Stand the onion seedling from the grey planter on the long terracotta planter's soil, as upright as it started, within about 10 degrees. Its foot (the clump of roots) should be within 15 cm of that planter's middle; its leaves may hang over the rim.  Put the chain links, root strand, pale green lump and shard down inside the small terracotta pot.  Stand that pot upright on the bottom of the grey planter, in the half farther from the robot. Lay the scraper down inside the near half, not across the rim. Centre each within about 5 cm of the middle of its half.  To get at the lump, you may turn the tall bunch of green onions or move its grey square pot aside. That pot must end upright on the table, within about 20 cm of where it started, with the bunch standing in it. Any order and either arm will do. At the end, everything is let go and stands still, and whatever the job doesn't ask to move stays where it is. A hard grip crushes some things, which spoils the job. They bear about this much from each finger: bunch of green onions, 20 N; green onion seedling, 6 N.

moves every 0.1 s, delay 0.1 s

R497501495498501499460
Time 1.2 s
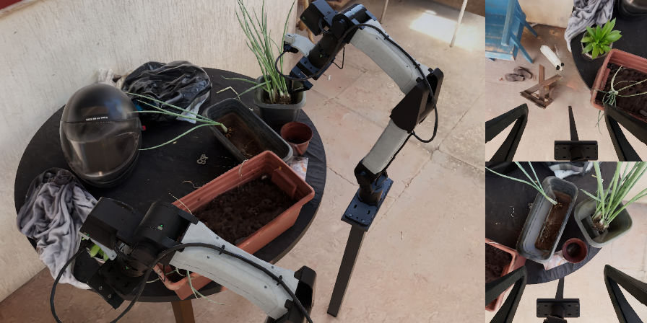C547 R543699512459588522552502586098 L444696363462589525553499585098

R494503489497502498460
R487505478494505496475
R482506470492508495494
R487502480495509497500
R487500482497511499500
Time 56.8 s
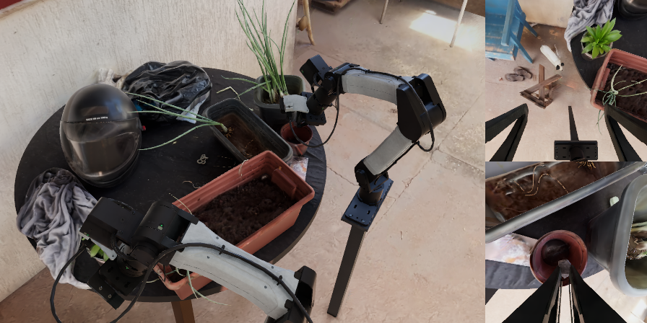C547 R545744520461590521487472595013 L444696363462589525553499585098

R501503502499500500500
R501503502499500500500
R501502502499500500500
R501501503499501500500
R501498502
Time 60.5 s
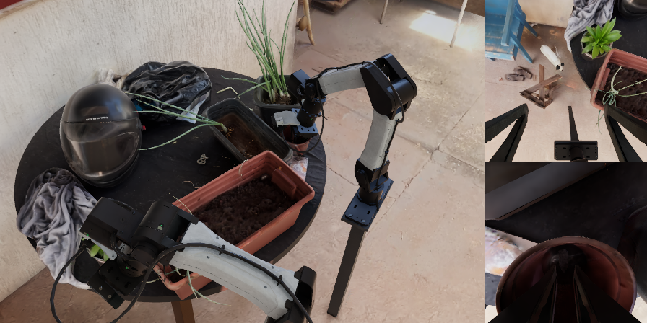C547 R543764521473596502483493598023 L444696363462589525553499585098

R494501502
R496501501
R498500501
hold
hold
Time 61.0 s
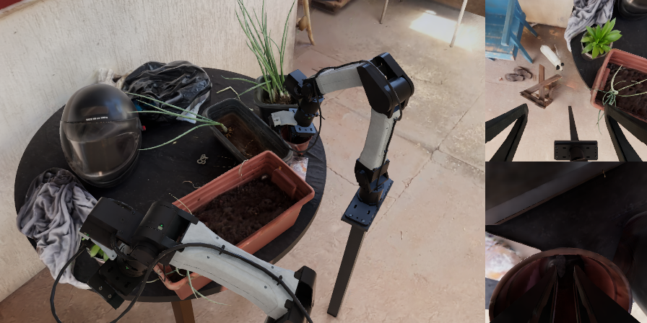C547 R542765521473596502482493598023 L444696363462589525553499585098

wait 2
R500495500502500501500
R498490500504500502500
R496483501506499504500
R495476502508499506500
R495471503509499507500
R495470503509499507500
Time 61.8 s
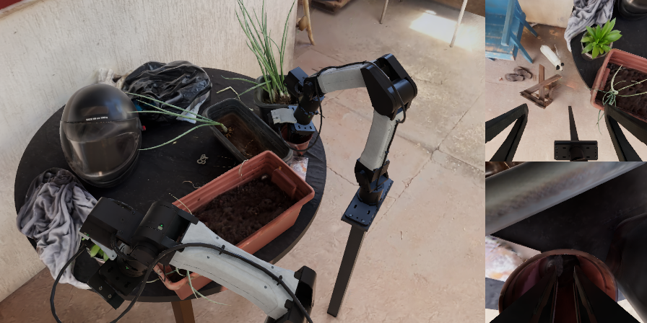C547 R541761522470595505482489598023 L444696363462589525553499585098

R494465504507496504500
R493459505506494502500
R493446511506491501500
R495438513507487500500
R505443520509482500511
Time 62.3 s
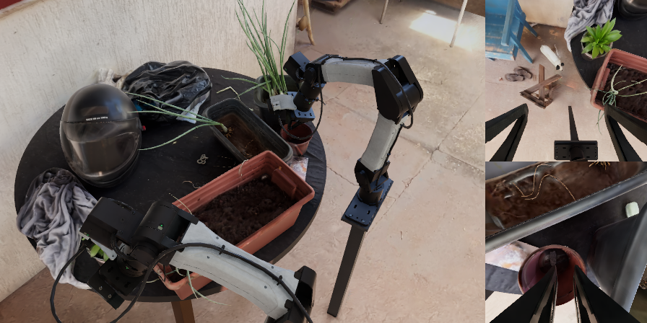C547 R538742524468594508476484596023 L444696363462589525553499585098

R517455524510477498511
R527474525509475496506
R527485523508474495500
R521491517506477496500
R515498515506478497500
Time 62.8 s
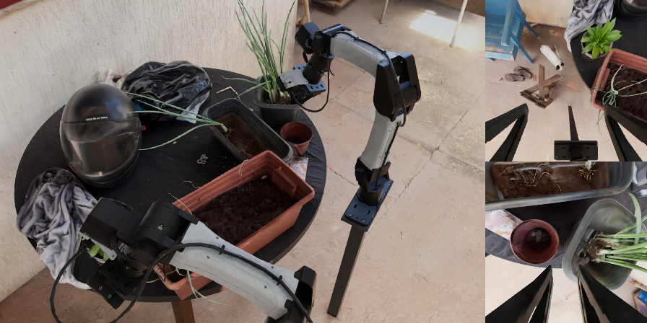C547 R545729533469594510456477587033 L444696363462589525553499585098

R510503514505480498500
R509506512504482497500
R506508508501487498500
R504508504499491498500
R503508503498495499500
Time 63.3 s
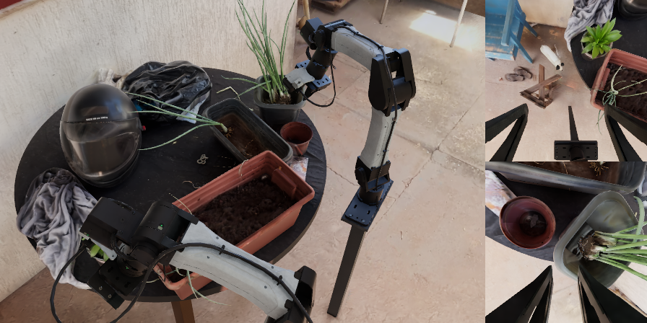C547 R547731538470595508439475575033 L444696363462589525553499585098

R502508502498497499500
R503508502497498499500
R503508502497498498500
R503506501497498499500
R504503501
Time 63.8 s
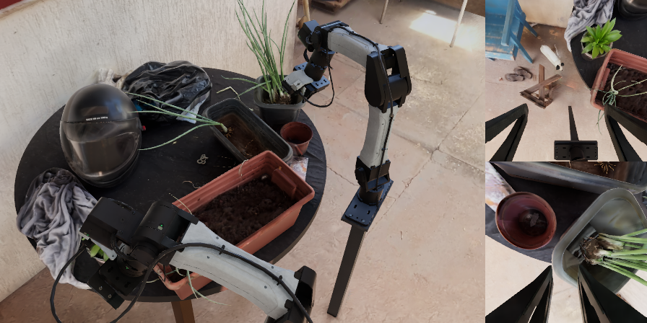C547 R547735539472596504436479574033 L444696363462589525553499585098

R504501500
R504500500
R503500500
R504500500
R503501500
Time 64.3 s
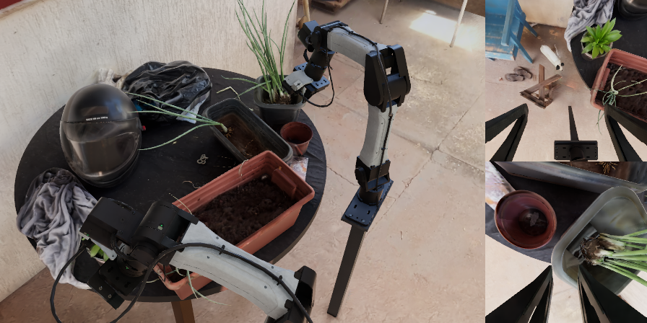C547 R547735540472596503436479574033 L444696363462589525553499585098

R502501499
hold
hold
hold
hold
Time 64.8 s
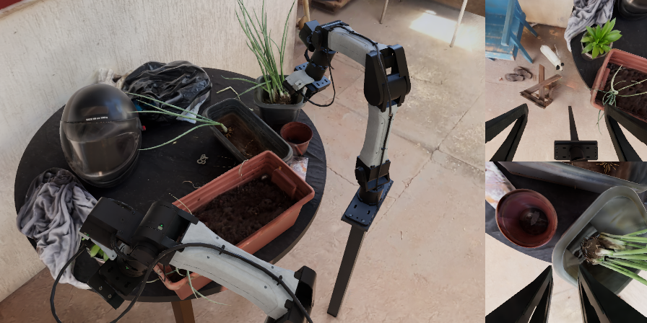C547 R547735540472596503435479573033 L444696363462589525553499585098

R501505498499500499500
R501509497497500498500
R501513496496500497500
R501516495495499497500
R501516494495499497500
R501513494496499498500
R500514494496499497500
R500515494495499497500
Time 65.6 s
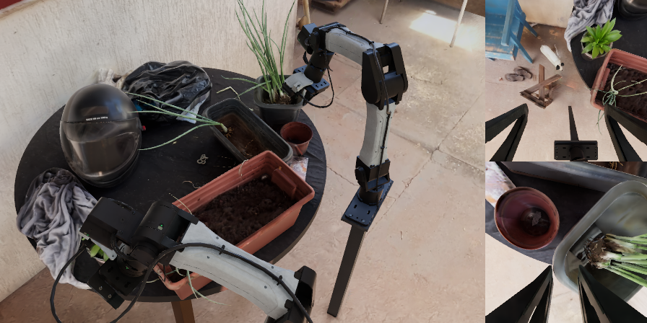C547 R547738540473596499435482574033 L444696363462589525553499585098

R499517494495499497500
R499516494495499497500
R500512494496499498494
R500509494497499498494
R500507494498499499488
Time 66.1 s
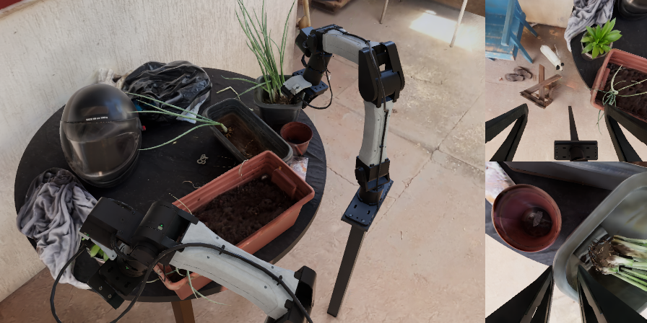C547 R547742540475597496435486574028 L444696363462589525553499585098

R500506494498499499488
R500506494498499499488
R500506494498499499490
R500506494498499498492
R500506494498499498492
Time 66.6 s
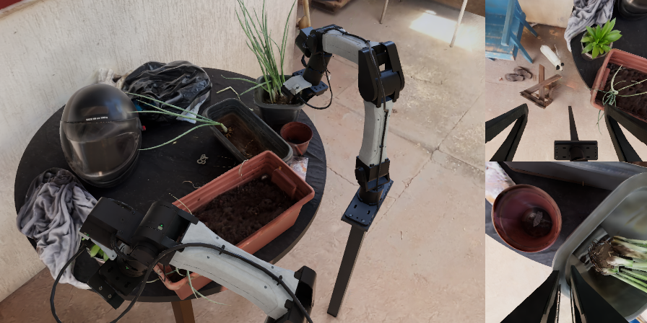C547 R547742540475597495435486574014 L444696363462589525553499585098

R500506494498499499495
R500506494498499499504
R500506495
R500506495
R500506495
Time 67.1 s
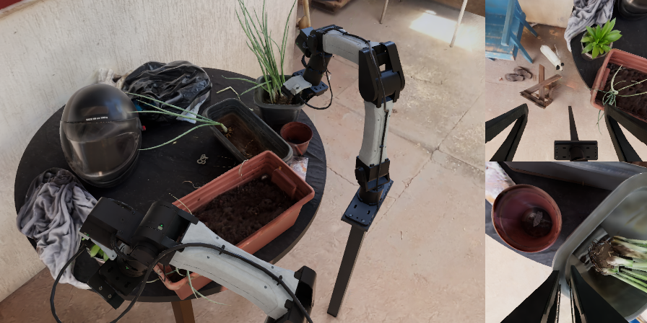C547 R547742540475597496435486574014 L444696363462589525553499585098

R500506495
R500506495
R500506495
R500506495
R500506495
R500506495
R500506495
R500506495
R500506495
R500506495
R499506494498501498500
R497506493498504498500
R494506491498509499500
R491506490498513499500
R488506488497519499500
R484506488496524499500
R482506489496528500500
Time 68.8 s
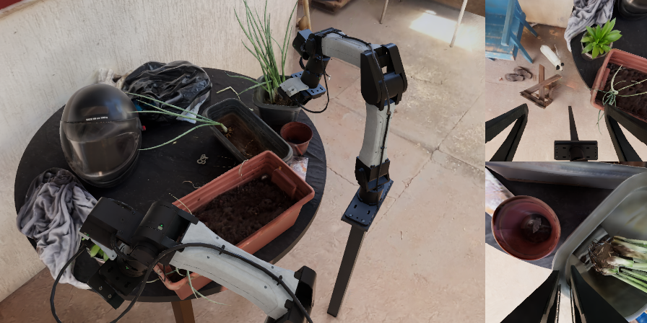C547 R545742537475597500446486583014 L444696363462589525553499585098

R481506491496530500500
R481506493496531500500
R480506495496532500500
R479505497497532501500
R479505499497533501500
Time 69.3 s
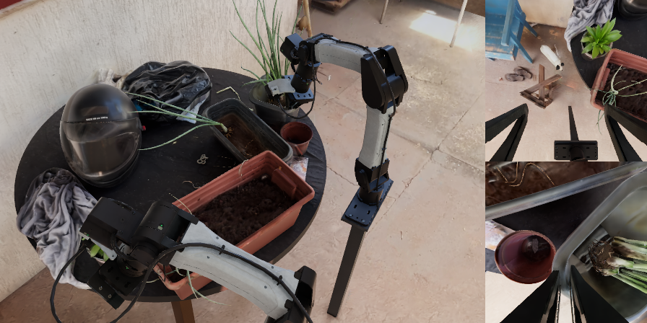C547 R539742534476597506473487595014 L444696363462589525553499585098

R480505502497533501500
R482505504497531500500
R486505506498525500500
R487505508498522500500
R489505509499520500500
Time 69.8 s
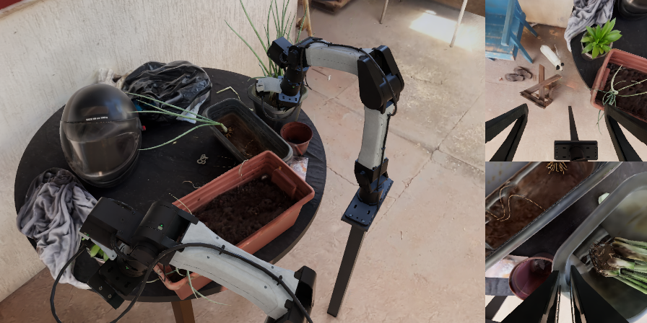C547 R532742533478597512505488599014 L444696363462589525553499585098

R489505510499520500500
R491505510499517499500
R490505510500517499500
R490505510500517499500
R493505510500515499500
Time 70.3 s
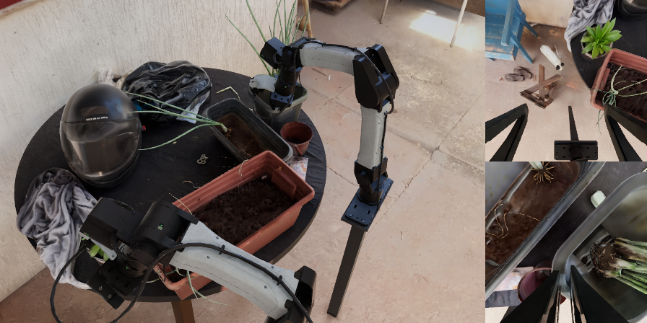C547 R529742533480597515522489597014 L444696363462589525553499585098

R495505510500511499500
R497505509500508499500
R498505508500506499521
R499505508500505499521
R499502508501504500512
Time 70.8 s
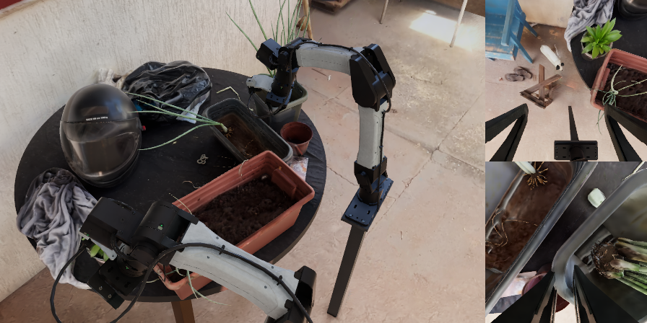C547 R528745533483598513528492596034 L444696363462589525553499585098

R498492508503503502500
R498490507504502502500
R498490506504501502500
R498490506504501502500
R498490505503500502500
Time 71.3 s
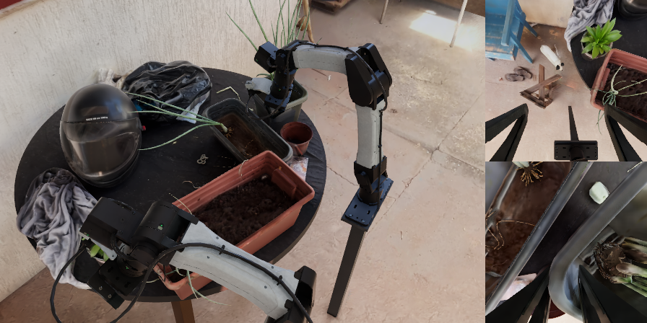C547 R528746534484598514530491595034 L444696363462589525553499585098

R498491503502500502500
R498493501
R499495500
R500496500
R500496500
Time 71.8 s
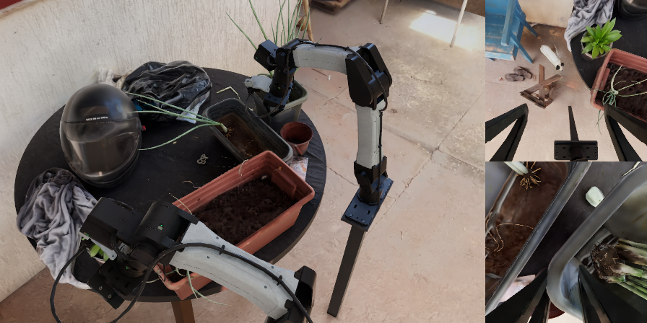C547 R527744535483597516531490595034 L444696363462589525553499585098

R500497500
hold
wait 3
R501495498501499501500
R501489496502499502500
R502483494504499504500
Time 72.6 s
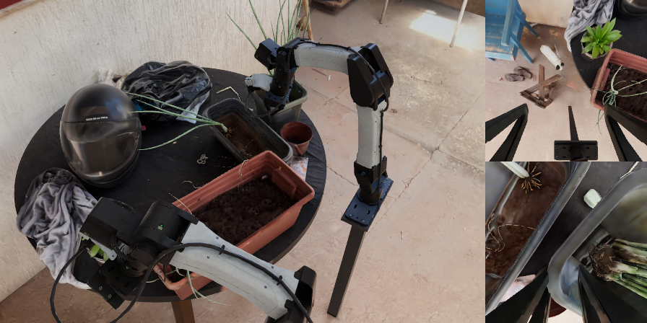C547 R527742535481597517531489595034 L444696363462589525553499585098

R503481493504499504500
R502484492504498504494
R501490491503497503494
R499499490502493502500
R498506489501488501500
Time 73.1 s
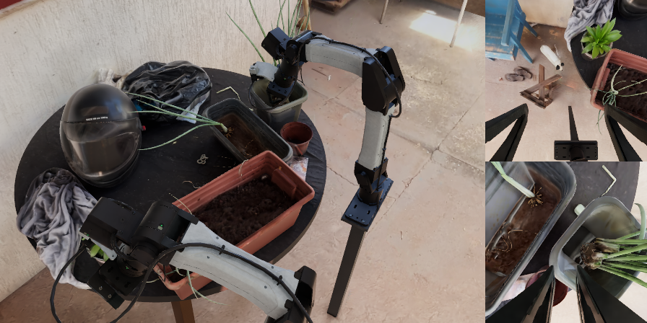C547 R527730535471592527531483593029 L444696363462589525553499585098

R497510489501482500500
R494511488501477501500
R492510487501474503500
R491510486502472503500
R491511487502471503500
